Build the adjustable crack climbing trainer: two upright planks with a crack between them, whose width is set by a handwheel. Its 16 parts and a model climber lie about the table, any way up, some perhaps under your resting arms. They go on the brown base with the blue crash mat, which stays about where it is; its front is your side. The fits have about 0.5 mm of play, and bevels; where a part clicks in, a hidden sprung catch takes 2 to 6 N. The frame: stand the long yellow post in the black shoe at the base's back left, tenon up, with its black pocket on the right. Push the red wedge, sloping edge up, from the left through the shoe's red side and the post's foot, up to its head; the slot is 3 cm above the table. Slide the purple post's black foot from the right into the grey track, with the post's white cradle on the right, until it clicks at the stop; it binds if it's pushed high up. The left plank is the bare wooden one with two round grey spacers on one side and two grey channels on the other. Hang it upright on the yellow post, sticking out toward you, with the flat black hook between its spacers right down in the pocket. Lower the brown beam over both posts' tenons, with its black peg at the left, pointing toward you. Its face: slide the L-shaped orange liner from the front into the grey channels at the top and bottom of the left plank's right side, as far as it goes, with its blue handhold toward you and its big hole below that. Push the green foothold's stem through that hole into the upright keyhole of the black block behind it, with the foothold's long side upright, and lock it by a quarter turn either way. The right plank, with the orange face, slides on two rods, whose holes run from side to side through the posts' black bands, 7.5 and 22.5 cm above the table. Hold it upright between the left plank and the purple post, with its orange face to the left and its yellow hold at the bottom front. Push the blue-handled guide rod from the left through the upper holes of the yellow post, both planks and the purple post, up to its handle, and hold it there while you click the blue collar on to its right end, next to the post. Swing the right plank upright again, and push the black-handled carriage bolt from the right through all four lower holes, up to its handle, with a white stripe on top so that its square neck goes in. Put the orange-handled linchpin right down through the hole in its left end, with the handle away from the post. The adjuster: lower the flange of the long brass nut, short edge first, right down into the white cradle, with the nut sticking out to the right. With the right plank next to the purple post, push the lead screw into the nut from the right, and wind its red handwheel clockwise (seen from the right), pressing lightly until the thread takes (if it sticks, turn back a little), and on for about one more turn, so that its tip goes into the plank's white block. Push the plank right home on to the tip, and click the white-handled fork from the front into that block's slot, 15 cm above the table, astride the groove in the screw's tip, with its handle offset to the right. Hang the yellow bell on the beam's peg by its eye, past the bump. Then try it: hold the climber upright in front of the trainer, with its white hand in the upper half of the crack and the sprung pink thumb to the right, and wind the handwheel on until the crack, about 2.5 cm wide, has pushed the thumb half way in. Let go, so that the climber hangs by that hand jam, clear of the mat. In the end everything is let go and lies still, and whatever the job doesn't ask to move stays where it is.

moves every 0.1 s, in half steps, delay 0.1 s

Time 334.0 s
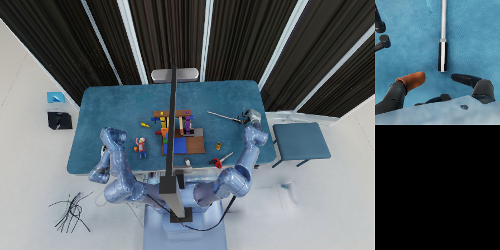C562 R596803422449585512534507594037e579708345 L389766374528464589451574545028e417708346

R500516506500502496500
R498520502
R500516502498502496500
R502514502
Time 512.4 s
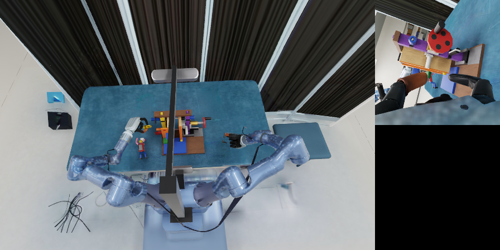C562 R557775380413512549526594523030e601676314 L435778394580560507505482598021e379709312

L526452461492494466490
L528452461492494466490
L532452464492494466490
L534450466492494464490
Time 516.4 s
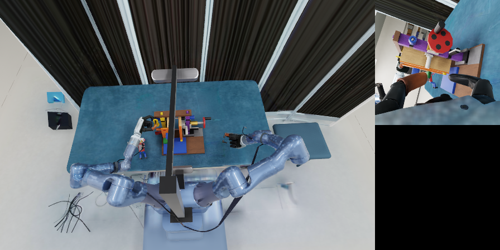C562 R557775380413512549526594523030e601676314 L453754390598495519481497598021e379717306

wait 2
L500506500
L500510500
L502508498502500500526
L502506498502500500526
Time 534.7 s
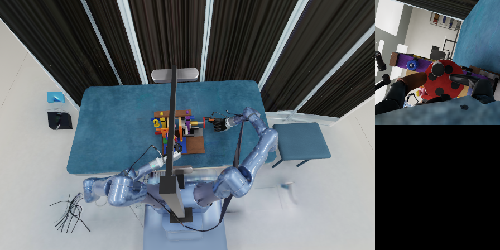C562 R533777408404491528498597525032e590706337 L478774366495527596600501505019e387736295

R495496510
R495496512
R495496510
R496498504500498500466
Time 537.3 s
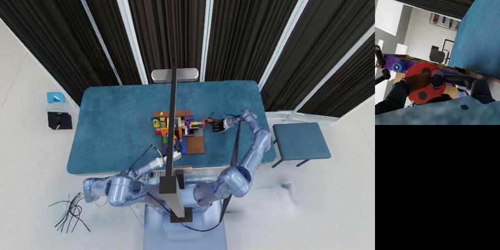C562 R531785409404491528498597525017e586712339 L478774366495527596600501505019e387736295

R499508480
R499506484
R499502484
R499498482
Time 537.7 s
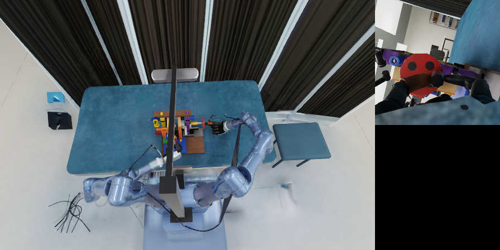C562 R531787405404491528498597525017e589712337 L478774366495527596600501505019e387736295

R501496480
R501496488
R501492490
R501488488
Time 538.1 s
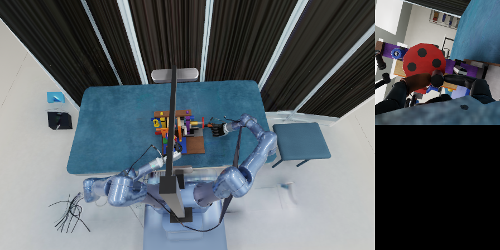C562 R531786402404491527498597525017e591710335 L478774366495527596600501505019e387736295

R501486486
R501490490
R500488492
R500484494
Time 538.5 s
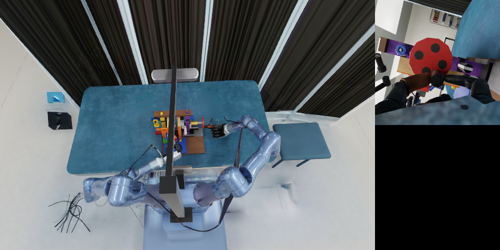C562 R531784399404491527498597525017e594707333 L478774366495527596600501505019e387736295

R500480494
R500484496
R500484498
R500482500
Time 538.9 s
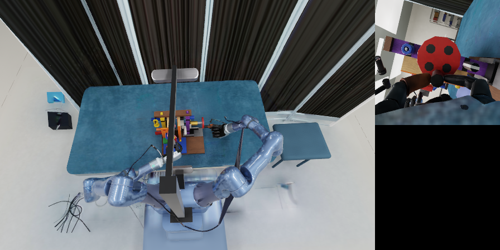C562 R531781398404491527498597525017e595704332 L478774366495527596600501505019e387736295

R498480502
R498482504
R498482508
R497482510
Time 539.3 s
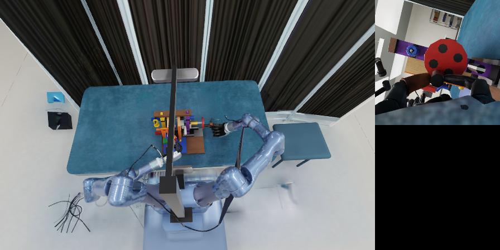C562 R531778398404491527498597525017e595702332 L478774366495527596600501505019e387736295

R497480512
R497484512
R497488514
R497490518
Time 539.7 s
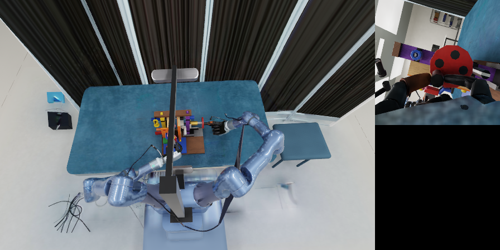C562 R530775401404491527498597525017e594701334 L478774366495527596600501505019e387736295

R497490520
R497492516
R497496516
R497500518
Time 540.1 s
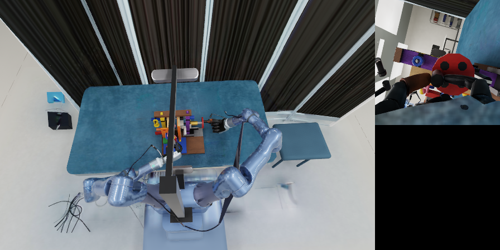C562 R530774404404491527498597525017e592701336 L478774366495527596600501505019e387736295

R497500520
R497502516
R497506516
R497508516
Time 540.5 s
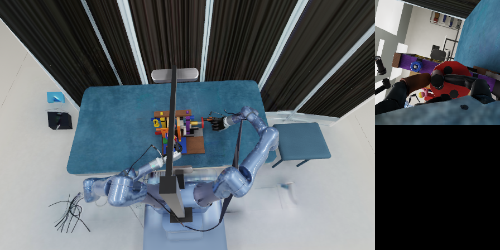C562 R530774407404491527498597525017e589703338 L478774366495527596600501505019e387736295

R497510516
R497510512
R497512510
R498516508
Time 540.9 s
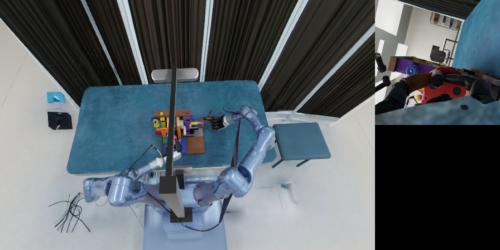C562 R529776410404491528498597525017e587706340 L478774366495527596600501505019e387736295

R496518508
R498516506
R498516502
R498518498
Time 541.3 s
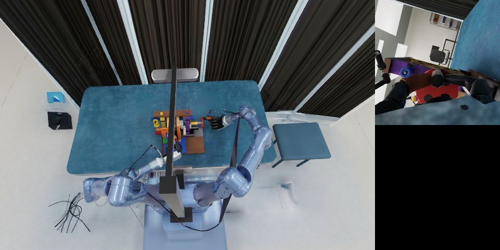C562 R529779411404491528498597525017e585708341 L478774366495527596600501505019e387736295

R496520498
R498518496
R498518492
R499518488
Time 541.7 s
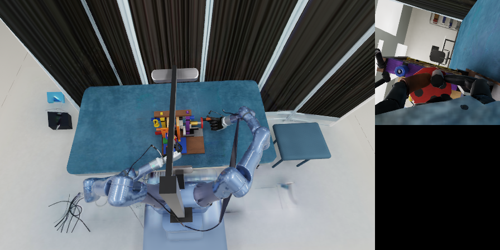C562 R529782411404491528498597525017e584710341 L478774366495527596600501505019e387736295

R499520486
R499516488
R497514484
R497512480
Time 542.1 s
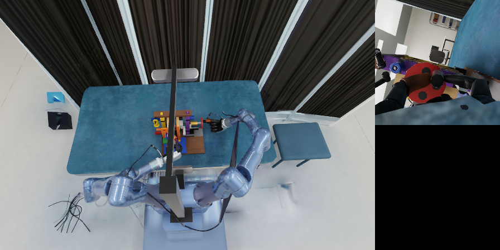C562 R528785409404491528498597525017e586711340 L478774366495527596600501505019e387736295

R499510480
R501504486
R501500484
R499498482
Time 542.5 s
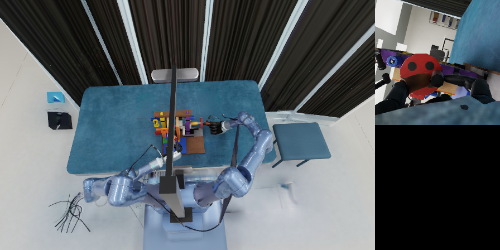C562 R528787405404491528498597525017e588711338 L478774366495527596600501505019e387736295

R499498482
R501496486
R501492488
R501490486
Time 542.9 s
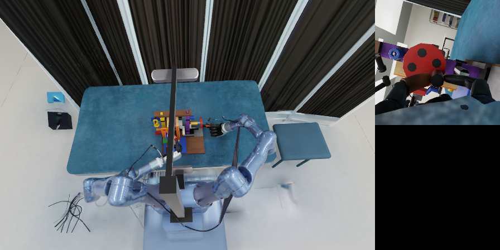C562 R528786402404491527498597525017e591709336 L478774366495527596600501505020e387736295

R501488486
R501490490
R500488492
R500484492
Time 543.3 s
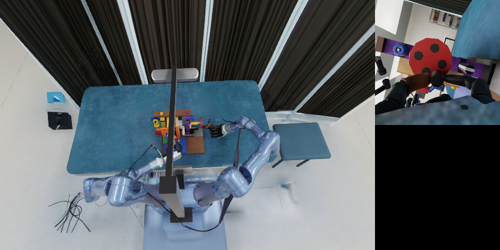C562 R528784399404491527498597525017e593707334 L478774366495527596600501505020e387736295

R500480492
R500484496
R500484500
R500482502
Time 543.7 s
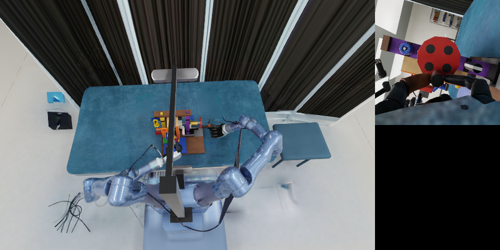C562 R528781398404491527498597525017e594704333 L478774366495527596600501505020e387736295

R500480502
R498482502
R498482506
R497482510
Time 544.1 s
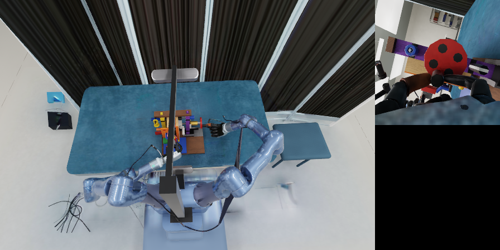C562 R528778398404491528498597525017e594702333 L478774366495527596600501505020e387736295

R497480514
R497484512
R497488514
R497490516
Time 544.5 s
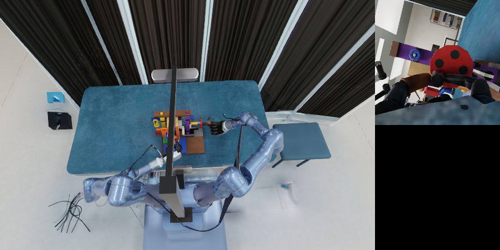C562 R527775400404491527498597525017e593700334 L478774366495527596600501505020e387736295

R497490520
R497492516
R497496518
R497500520
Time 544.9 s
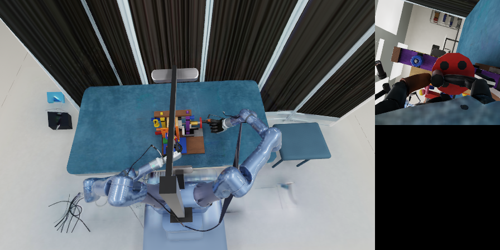C562 R527774404404491527498597525017e591701336 L478774366495527596600501505020e387736295

R497500522
R497502516
R497504512
R497506510
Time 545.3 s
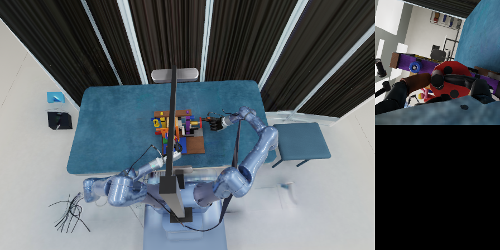C562 R527774407404491527498597525017e589702338 L478774366495527596600501505020e387736295

R497508512
R497510512
R497510510
R498506506
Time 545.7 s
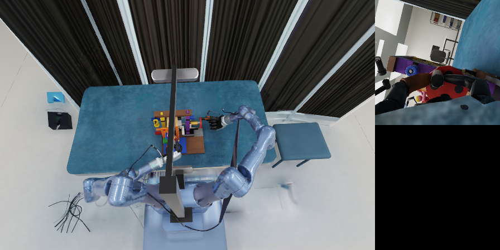C562 R526775410404491528498597525017e587704340 L478774366495527596600501505020e387736295

hold
hold
hold
hold
R498508502
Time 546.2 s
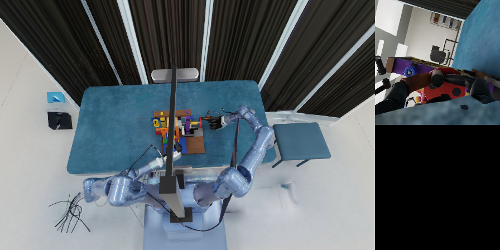C562 R526776410404491528498597525017e586705340 L478774366495527596600501505020e387736295

R498514506
R496516508
R496518504
R498518500
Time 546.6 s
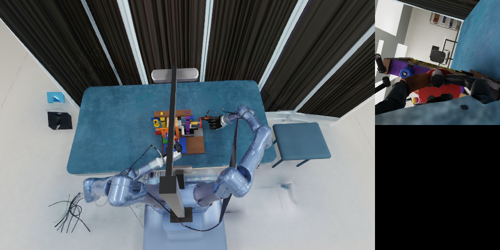C562 R526779411404491528498597525017e585707341 L478774366495527596600501505020e387736295

R498520500
R496520496
R496520492
R497520490
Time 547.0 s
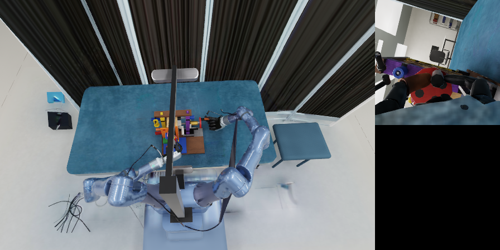C562 R526782411404491528498597525017e584710341 L478774366495527596600501505020e387736295

R497520486
R497516482
R497516480
R497512478
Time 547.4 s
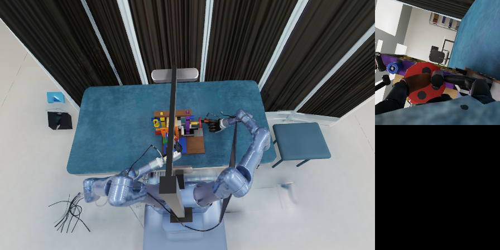C562 R526786409404491528498597525017e585711340 L478774366495527596600501505020e387736295

R499508478
R499504480
R499502486
R499500486
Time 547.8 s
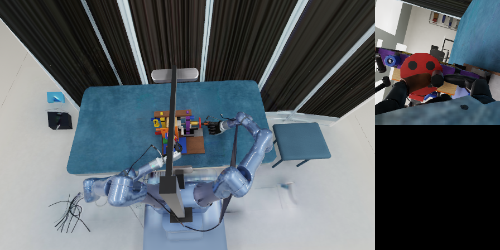C562 R526787406404491528498597525017e588711338 L478774366495527596600501505020e387736295

R499498486
R499498484
R499496484
R499496488
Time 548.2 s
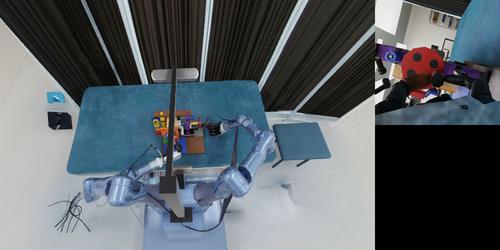C562 R526787403404491528498597525017e589710337 L478774366495527596600501505020e387736295

R498498494
hold
hold
hold
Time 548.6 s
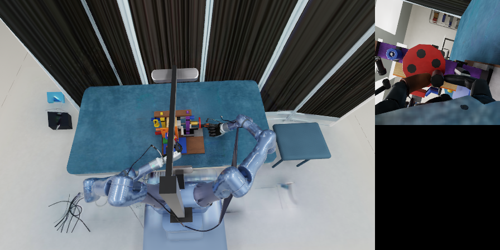C562 R526787402404491528498597525017e590709337 L478774366495527596600501505020e387736295

L500498500500500502526
L500498500500500502526
L498500500500500500517
L496502502500500500506
hold
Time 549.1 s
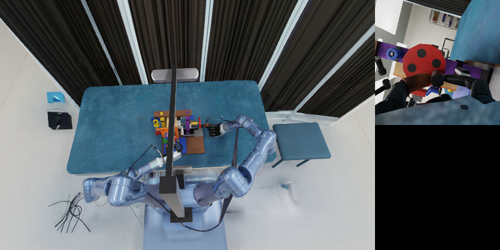C562 R526787402404491528498597525017e590709337 L477774366495527596600501505033e386736295

hold
hold
L501496484
L502492468
L501488448
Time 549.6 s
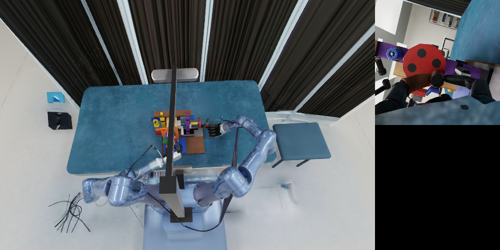C562 R526787402404491528498597525017e590709337 L478773363495527596600501505033e386735292

L498484434
L499488452
L472490468496496494500
L443490473495492490500
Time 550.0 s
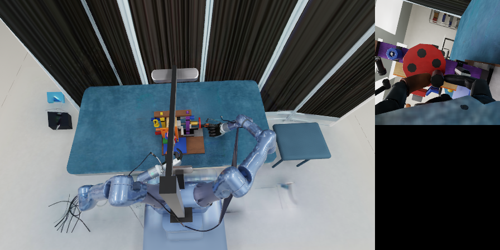C562 R526787402404491528498597525017e590709337 L476770353495528596600500505033e383732285

L441490475495494490500
L438496493496494492500
L430500506497494490500
L427502512496494492500
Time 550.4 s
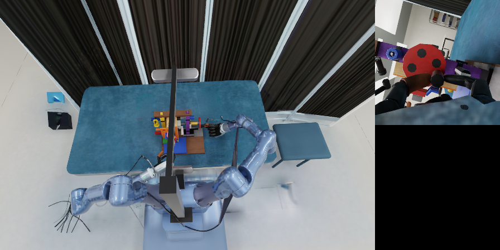C562 R526787402404491528498597525017e590709337 L464769351493532594599492510033e380727282

L429500516496496492500
L429500520496496492500
L429500522498494494500
L431500522498494494500
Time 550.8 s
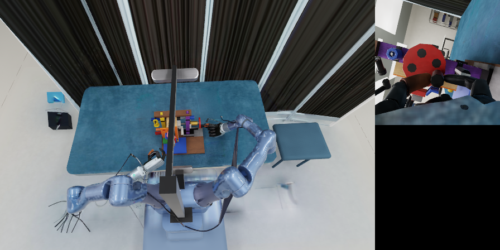C562 R526787402404491528498597525017e590709337 L450770354492536593598486513033e378723284

L429500524498496492500
L431500524498496492500
L431500524498496494500
L433500522498496496500
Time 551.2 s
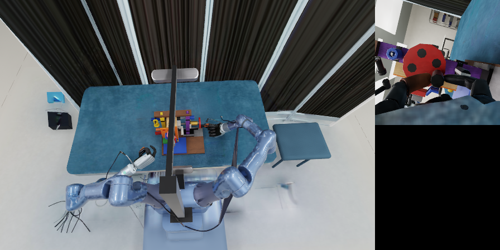C562 R526787402404491528498597525017e590709337 L436770358493539592597481516033e377722286

L437498523500496496500
L459498514
L467498510
L468498508500498498500
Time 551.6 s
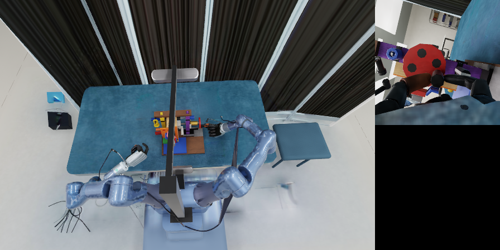C562 R526787402404491528498597525017e590709337 L427770361492540591596479518033e377722287

L468498508
L476498507
L480498507500500498500
L482498505
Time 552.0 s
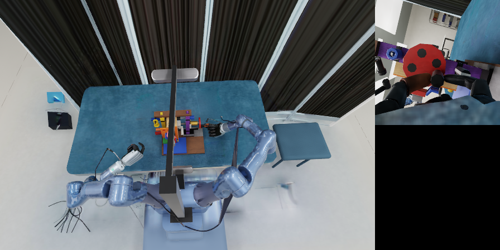C562 R526787402404491528498597525017e590709337 L421770362491540591596479519033e377722288

L484498505
L486498505500498498500
L486496505
L488498503
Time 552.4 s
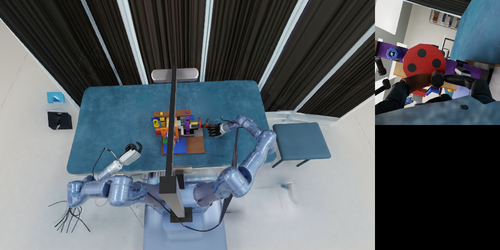C562 R526787402404491528498597525017e590709337 L418770363491541591596478519033e378722289

L494498502
hold
hold
hold
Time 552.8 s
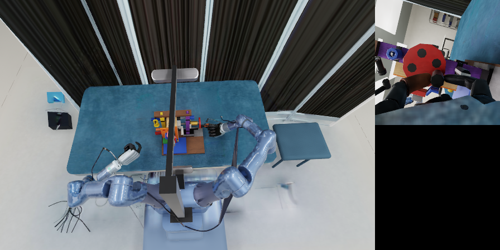C562 R526787402404491528498597525017e590709337 L417770363491541591596478519033e378723289

hold
R500500500500500500526
R500500500500500500526
R500500500500500500517
R504500504502500500505
R504500504
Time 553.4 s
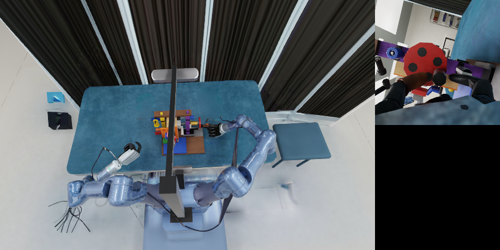C562 R525786402404490527497597525031e590709337 L417770363491540591596478519034e378723289

R504502502
hold
R505506486
R510510470
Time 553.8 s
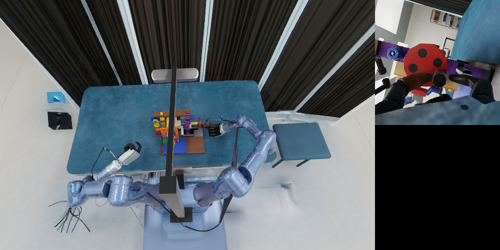C562 R525787401404490527497597525031e591709335 L417770363491540591596478519034e378723289

R517514451
R525516441
R518512459
R536502472506498492500
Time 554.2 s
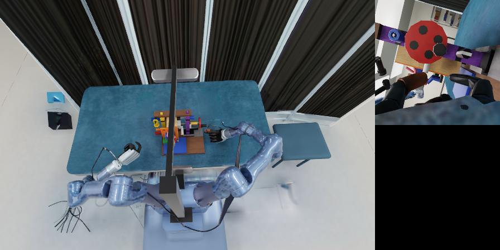C562 R528790391404490527497597525031e597707329 L417770363491540591596478519034e378723289

R554492473513496487500
R562494471511496485500
R563488483511494487500
R564482494513494487500
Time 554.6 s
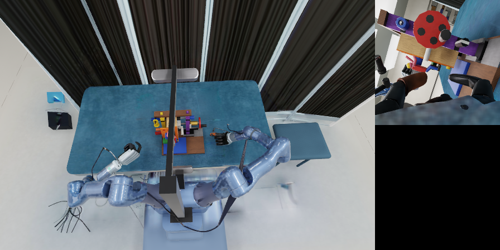C562 R538788386403497522504595532031e601703323 L417770363491540591596478519034e378723289

R562480499511496489500
R536486500506498492500
R530490500504500496500
R530490498504498496500
